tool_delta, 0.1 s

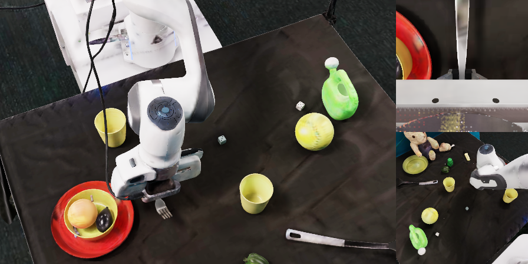R -97 1071 541, -13 99 -8, 91 16 38, 9. Camera 1126, 0 84 55, 100 0 0

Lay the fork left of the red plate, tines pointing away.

R495493525503503498493
